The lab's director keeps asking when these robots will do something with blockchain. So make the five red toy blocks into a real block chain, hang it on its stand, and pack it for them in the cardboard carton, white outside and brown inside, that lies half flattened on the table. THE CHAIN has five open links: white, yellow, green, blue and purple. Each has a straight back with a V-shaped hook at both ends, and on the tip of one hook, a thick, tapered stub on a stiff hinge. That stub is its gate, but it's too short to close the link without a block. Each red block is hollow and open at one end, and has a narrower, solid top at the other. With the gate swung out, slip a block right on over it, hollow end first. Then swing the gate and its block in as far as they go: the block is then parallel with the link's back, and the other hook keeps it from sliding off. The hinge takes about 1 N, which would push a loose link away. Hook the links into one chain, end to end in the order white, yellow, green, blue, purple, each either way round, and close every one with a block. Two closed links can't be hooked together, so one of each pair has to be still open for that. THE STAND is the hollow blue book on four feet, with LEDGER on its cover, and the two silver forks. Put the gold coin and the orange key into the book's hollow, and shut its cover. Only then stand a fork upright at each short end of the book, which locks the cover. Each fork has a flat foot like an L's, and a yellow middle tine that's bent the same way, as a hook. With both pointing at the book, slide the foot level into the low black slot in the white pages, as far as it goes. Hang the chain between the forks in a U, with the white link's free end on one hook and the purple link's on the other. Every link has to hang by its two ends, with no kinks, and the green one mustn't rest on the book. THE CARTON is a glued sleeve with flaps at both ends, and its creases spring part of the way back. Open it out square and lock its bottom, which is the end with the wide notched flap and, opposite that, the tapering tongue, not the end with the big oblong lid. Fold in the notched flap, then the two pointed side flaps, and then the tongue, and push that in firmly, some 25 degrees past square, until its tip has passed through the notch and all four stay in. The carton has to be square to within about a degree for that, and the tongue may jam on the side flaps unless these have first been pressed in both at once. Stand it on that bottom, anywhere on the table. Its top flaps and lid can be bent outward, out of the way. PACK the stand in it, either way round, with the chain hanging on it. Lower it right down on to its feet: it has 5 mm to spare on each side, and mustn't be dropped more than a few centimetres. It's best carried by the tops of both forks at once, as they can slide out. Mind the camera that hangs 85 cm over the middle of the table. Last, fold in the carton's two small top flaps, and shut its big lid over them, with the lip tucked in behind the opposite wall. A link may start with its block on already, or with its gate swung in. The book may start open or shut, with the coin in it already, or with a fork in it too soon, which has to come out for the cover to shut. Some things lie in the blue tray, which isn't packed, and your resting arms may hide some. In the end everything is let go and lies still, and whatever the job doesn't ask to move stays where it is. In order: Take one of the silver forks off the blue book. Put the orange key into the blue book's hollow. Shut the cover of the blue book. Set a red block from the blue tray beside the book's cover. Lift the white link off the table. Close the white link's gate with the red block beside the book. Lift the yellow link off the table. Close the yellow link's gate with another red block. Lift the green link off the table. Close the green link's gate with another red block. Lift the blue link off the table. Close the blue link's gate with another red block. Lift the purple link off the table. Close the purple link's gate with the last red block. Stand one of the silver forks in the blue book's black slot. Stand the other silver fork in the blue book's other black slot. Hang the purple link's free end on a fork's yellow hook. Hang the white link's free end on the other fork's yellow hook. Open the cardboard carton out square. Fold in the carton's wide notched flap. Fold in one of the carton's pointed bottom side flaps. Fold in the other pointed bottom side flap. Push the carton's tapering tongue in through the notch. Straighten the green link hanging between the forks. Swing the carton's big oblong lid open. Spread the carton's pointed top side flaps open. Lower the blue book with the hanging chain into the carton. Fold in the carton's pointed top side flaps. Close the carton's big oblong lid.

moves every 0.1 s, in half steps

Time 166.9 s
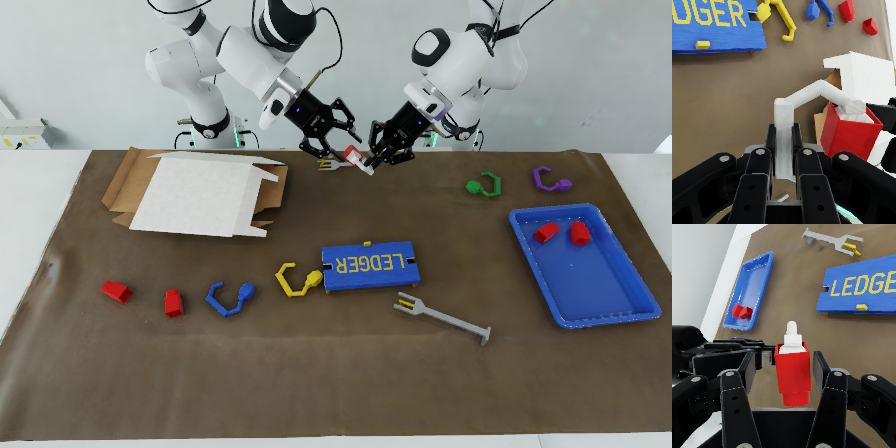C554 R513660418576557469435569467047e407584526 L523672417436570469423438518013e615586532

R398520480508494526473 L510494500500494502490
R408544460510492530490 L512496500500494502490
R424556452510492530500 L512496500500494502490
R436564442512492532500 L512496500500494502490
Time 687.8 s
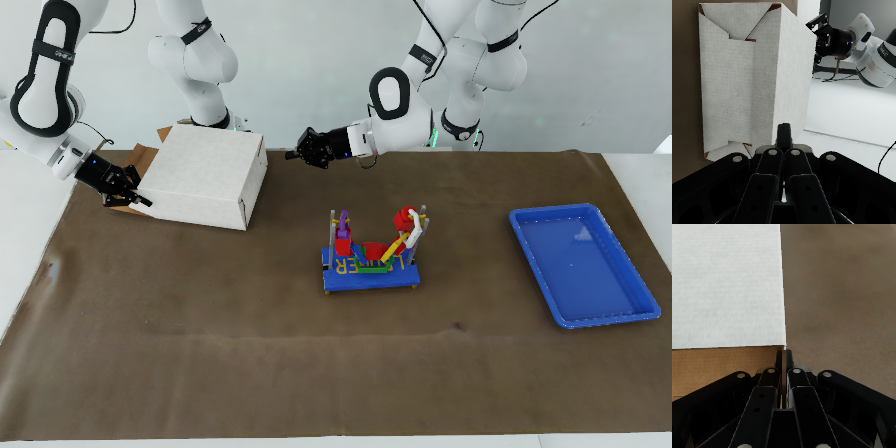C554 R387703414572568485480500402004e396584501 L475676430406535503465406496000e598587501

L564486466506458474500
L556490466506454476500
L550490468506452478500
L548492470506452480500
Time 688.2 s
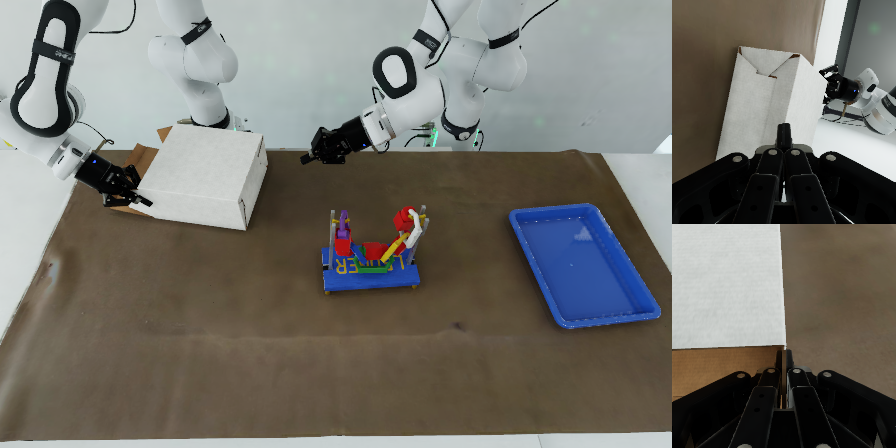C554 R387703414572568485480500402004e396584501 L485674423413546484457411483000e602585509

L548492470506452482500
L550490468504450484500
L550488466504450484500
L546488466504450486500
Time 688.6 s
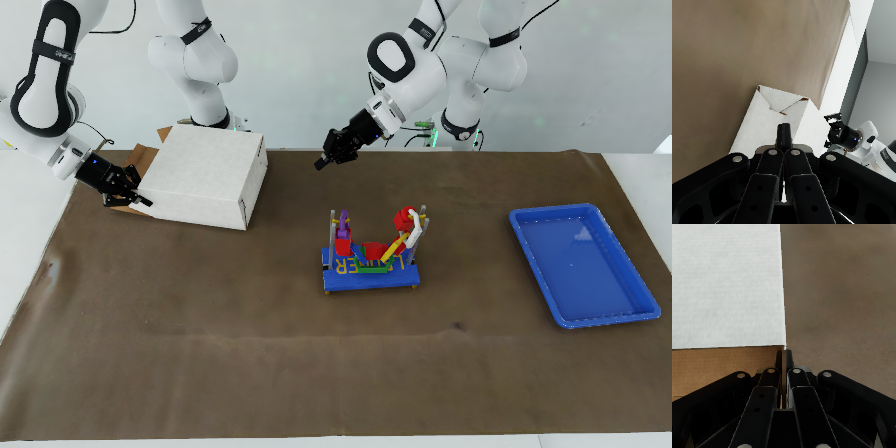C554 R388703414572568485480500402004e396584501 L494673418424554464456416469000e603585514

L542486464504450488500
L536490460502450490500
L528492460500456490500
L518500460498468490500
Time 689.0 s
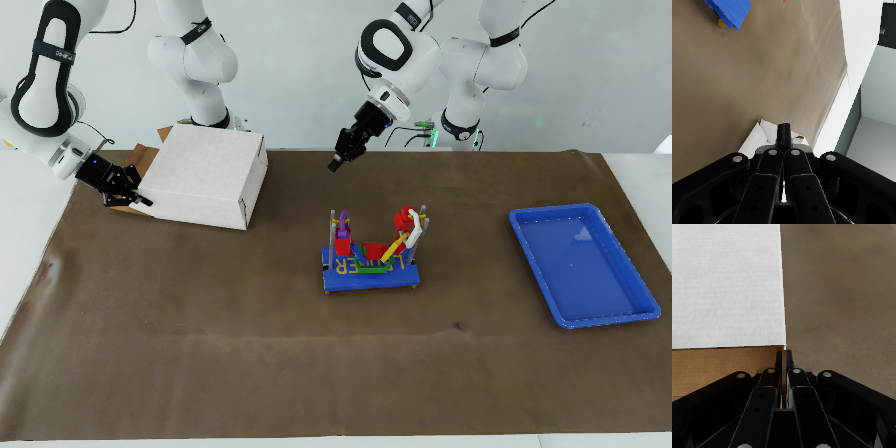C554 R388703414572568485480500402004e396584501 L502671414437557446463418456000e601585515

L518506450498466490500
L524514442498462490500
L534514438498454490500e386532536
L542512436496446490500e370544552
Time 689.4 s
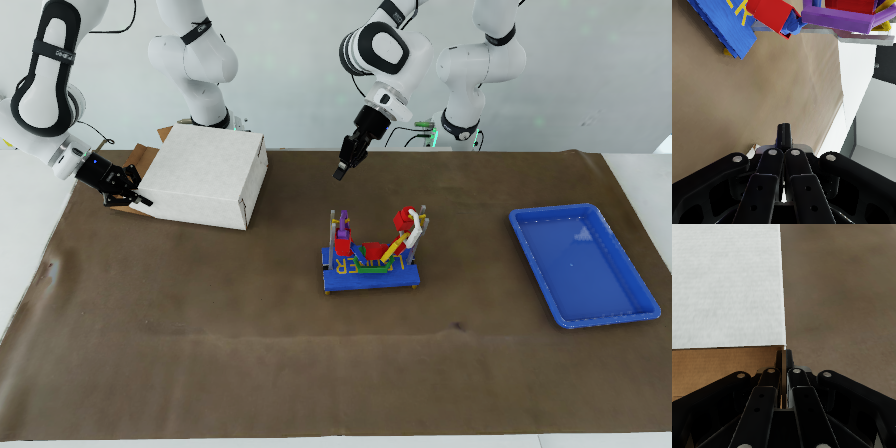C554 R388703414572568485480500402004e396584501 L505672407447558438468419451000e592587517

L552510436494438490500e356556566
L556512438492432492500e346568568
L556510440488432490500e342580566
L550504442484436492500
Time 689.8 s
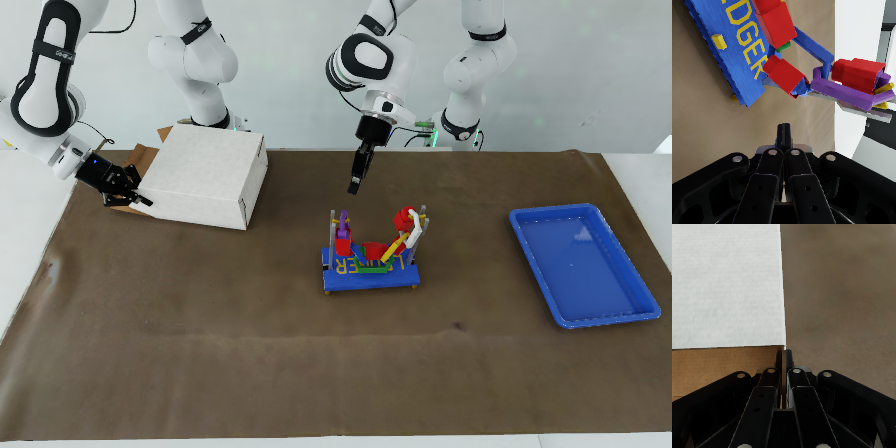C554 R388703414572568485480500402004e396584501 L514676399470560426482420442000e576593522

L542492442480442494500
L534484444478444496500
L528486444478448496500e392586500
L522490444480452496500e402582480
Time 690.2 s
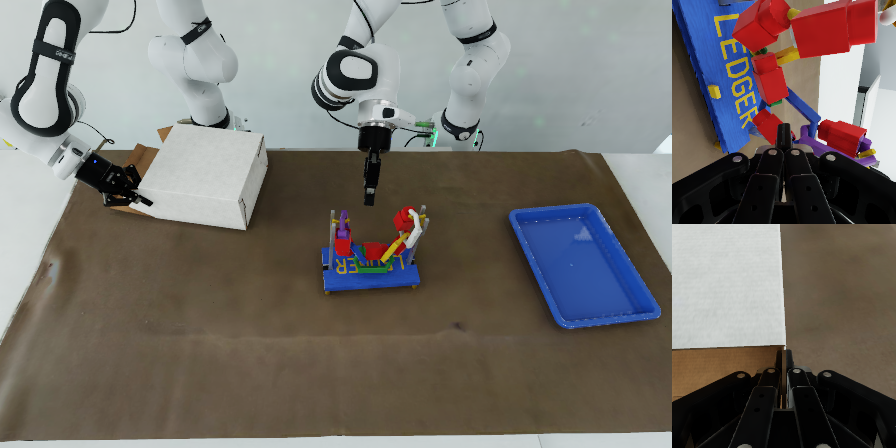C554 R388703414572568485480500402004e396584501 L523677392492555417496417445000e560604525

L510500438484462496500
L502506432486474498500
L494504422488484498500
L490502424490492498500
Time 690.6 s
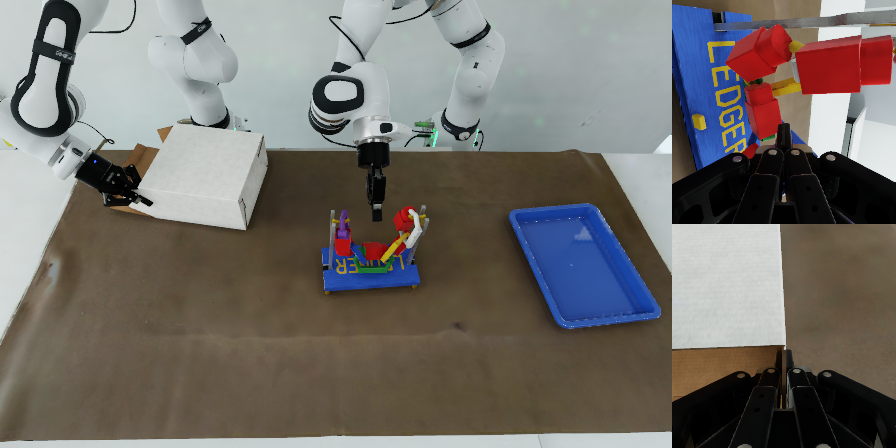C554 R388703414572568485480500402004e396584501 L528682383505552415502415448000e551612520

L480496442492496500500e476524452
L472496452494500500500e482520458
L466496460
L466494462
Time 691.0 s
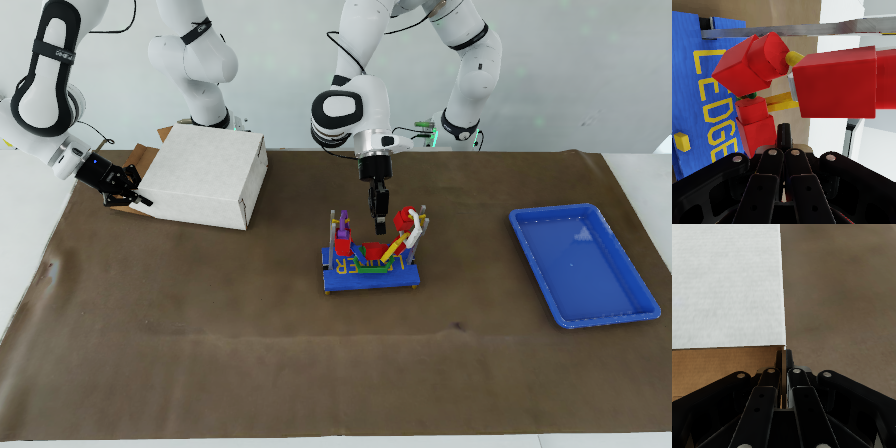C554 R388703414572568485480500402004e396584501 L529685377507552415503415448000e549614515

L466490462494502502500
L468486466492502500500
L468486470492504500500
L466486470492504500500
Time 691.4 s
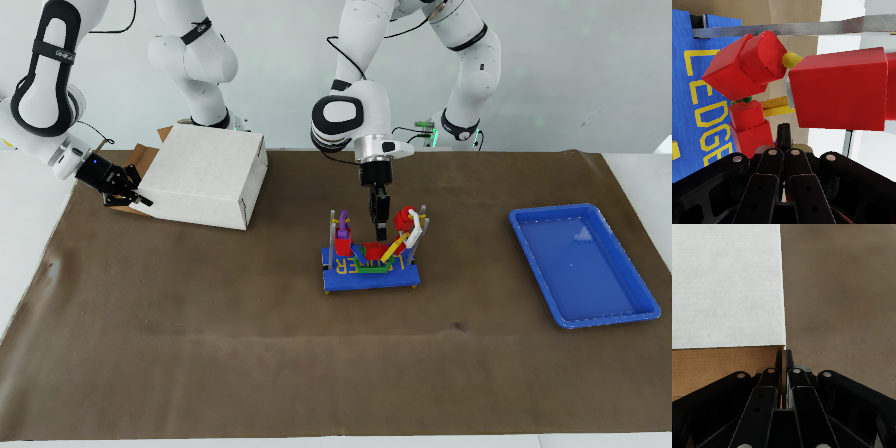C554 R388703414572568485480500402004e396584501 L529686374507552415504415448000e548615512

L466488470494504500500
L466488468494502500500
L468488468494502500500
L468484472494502500500
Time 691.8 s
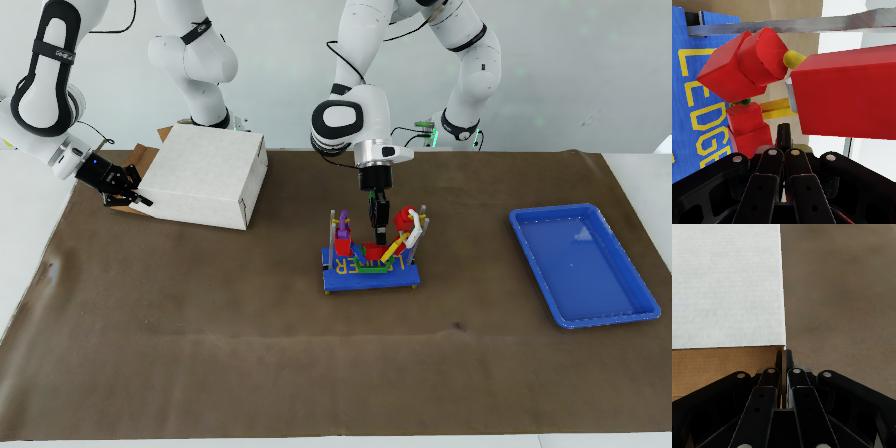C554 R388703414572568485480500402004e396584501 L529687372507552415504415448000e548616510

L468482478494504500500
L466480482494504500500
L466478486494504500500
L466478486494504500500
L466478486494504500500
L466478486494504500500
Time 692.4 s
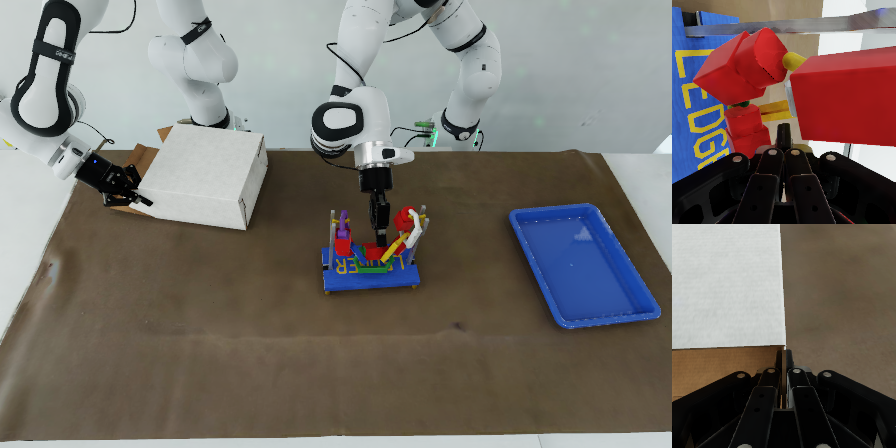C554 R388703414572568485480500402004e396584501 L529687372507552415504415448000e547617509

L466478486494504500500
L472480486494502500500
L484486490
L496492494
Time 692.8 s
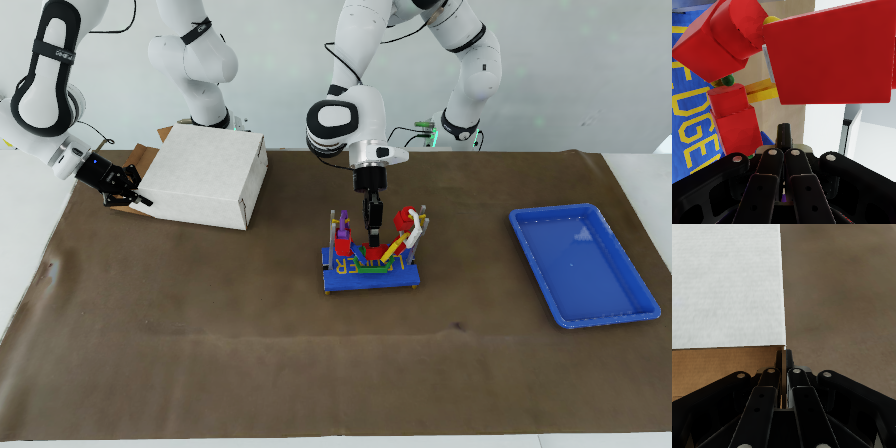C554 R388703414572568485480500402004e396584501 L525685370505550414503414450000e547617509

L502496498
L504496500
L504496500
L504496500
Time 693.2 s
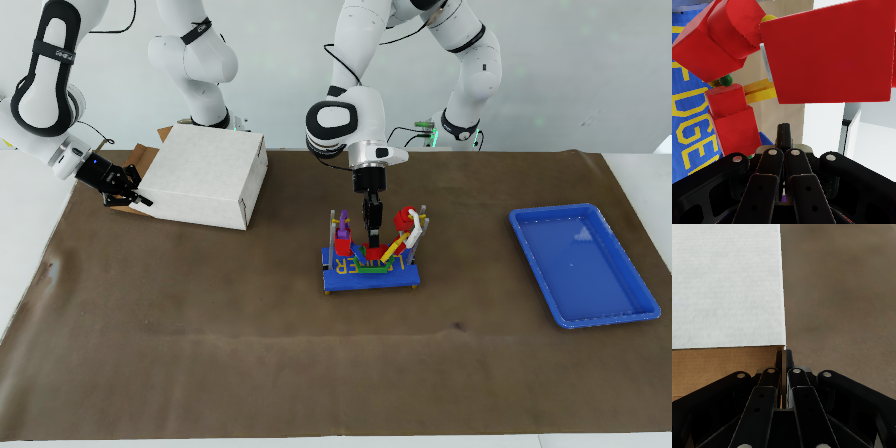C554 R388703414572568485480500402004e396584501 L525685370505550413503413450000e546618509

L502496500
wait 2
L504506500
L504514498
L504520500
L502522502
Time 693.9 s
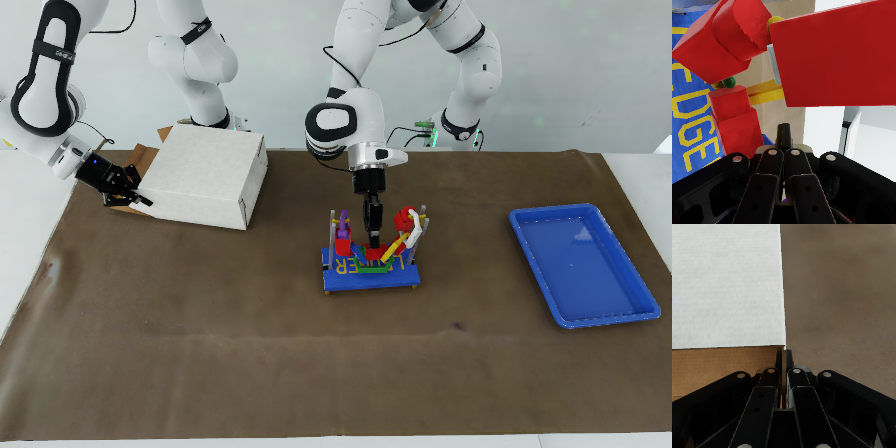C554 R388703414572568485479500402004e396584501 L525687370506550413503413450000e546619509

L502520506
L500518510
L500516514
L498514518
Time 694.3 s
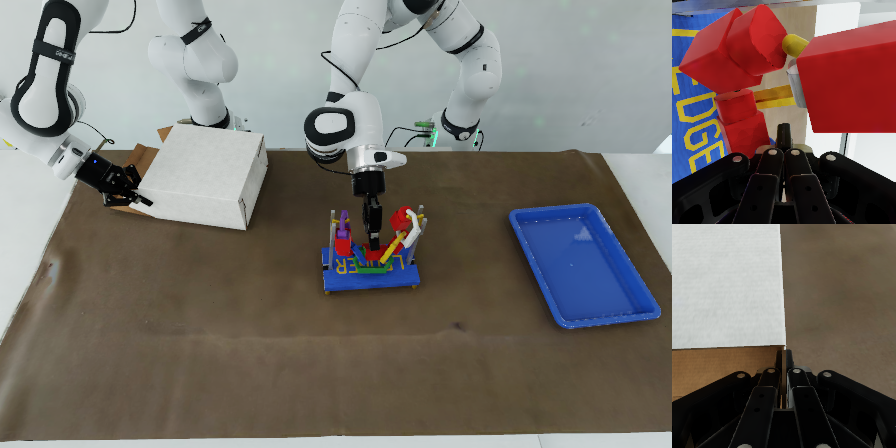C554 R388703414572568485479500402004e396584501 L525688370507549413503413451000e544621509

L498516524
L498518528
L500520530
L504522534
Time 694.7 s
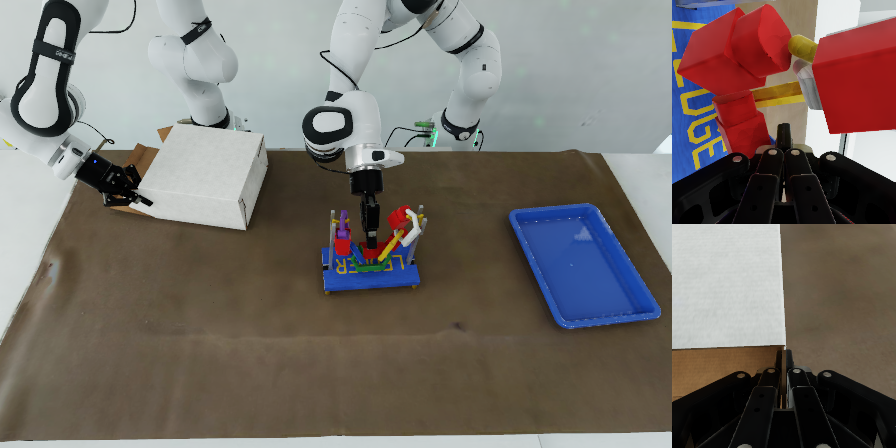C554 R388703414572568485479500402004e396584501 L524688371507549413503413451000e544621510

L506524534
L508526536
L508530538
L510532538
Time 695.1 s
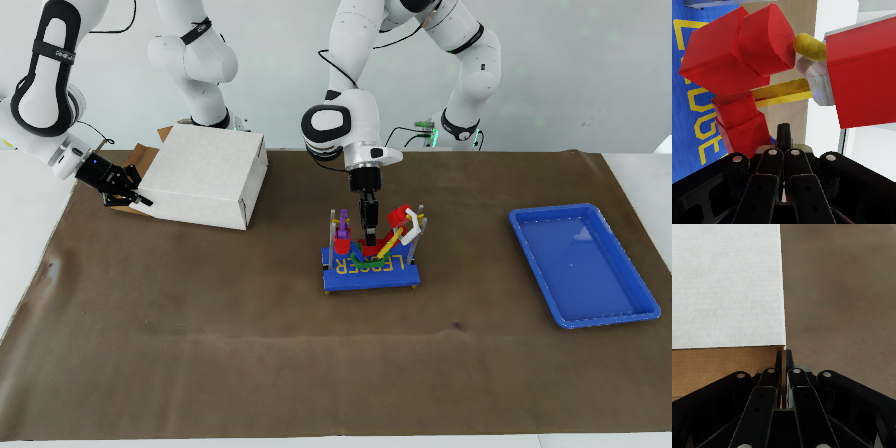C554 R388703414572568485479500402004e396584501 L523688373507548413503412452000e544622513

L510534540
L510538540
L510536536
L510536530
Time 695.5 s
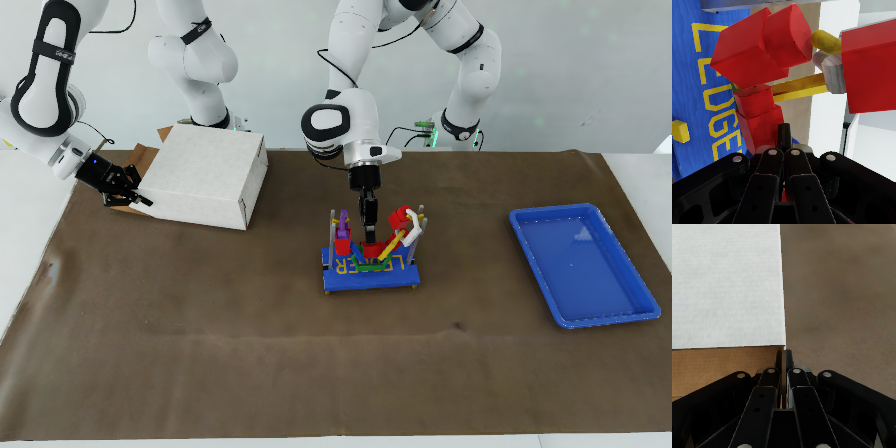C554 R388703414572568485479500402004e396584501 L524690376507548413502412452000e543622515

L508526522
L506516516
L504512514
L502510514502504504500
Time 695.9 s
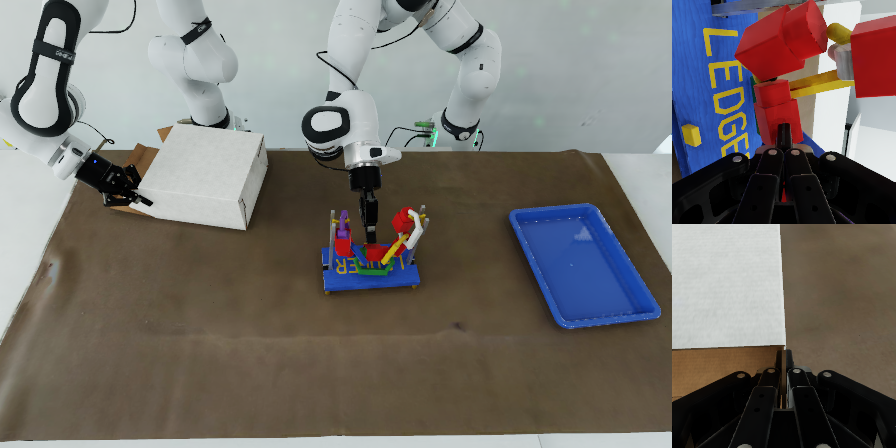C554 R388703414572568485479500402004e396584501 L524692377508548413502413452000e543623516

L502510514502504504500
L502510514502502504500
L504510514
L504510514
L504510514
L504510514
L504510514
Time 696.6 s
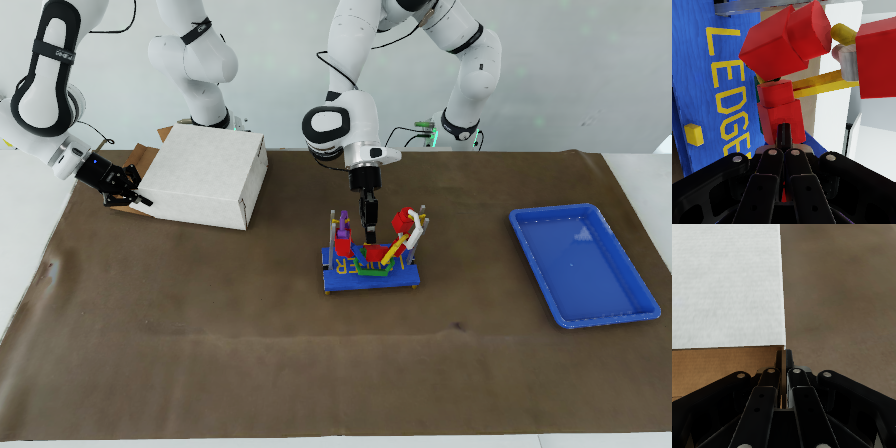C554 R388703414572568485479500402004e396584501 L524693377508549413503413451000e543623516

L502506512
L502502508
L502500504
hold
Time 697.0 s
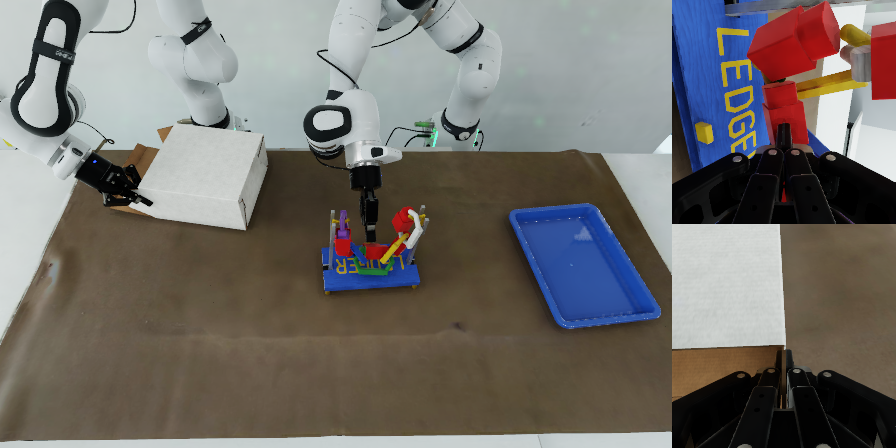C554 R388703414572568485479500402004e396584501 L524693378507549413503413451000e543623517

hold
hold
hold
hold
hold
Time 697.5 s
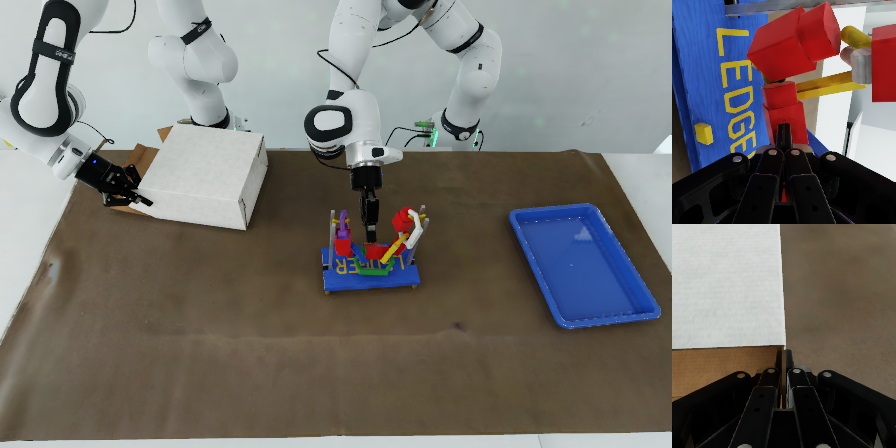C554 R388703414572568485479500402004e396584501 L525693378506549413504413451000e543623517

hold
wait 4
L500488498
L500476496
L500468492
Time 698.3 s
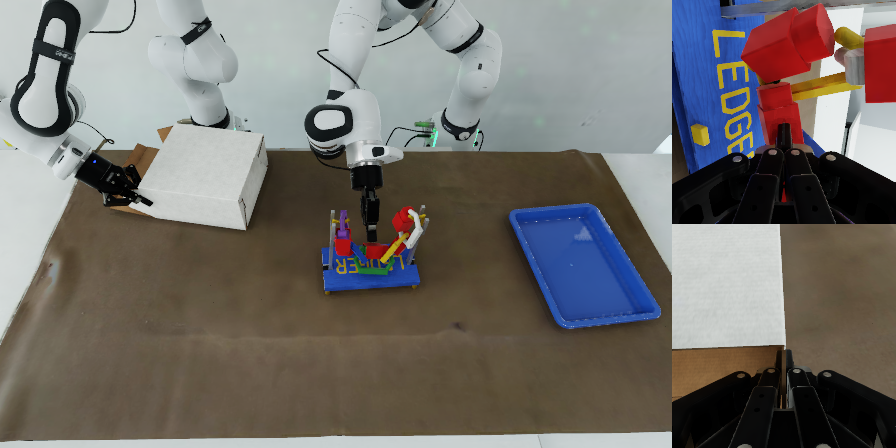C554 R388703414572568485479500402004e396584501 L525692378507549413503413452000e543623518

L498462490
L496462486
L494460482
L496466476
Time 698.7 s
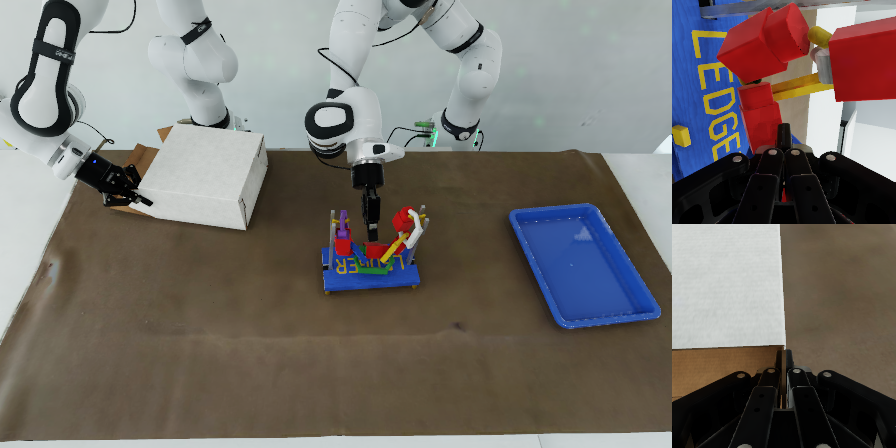C554 R388703414572568485479500402004e396584501 L525689376506547412502412453000e543623517

L500472468506500502500
L504476462506500502500
L502482458508500502500
L498486470508500504500e528462444
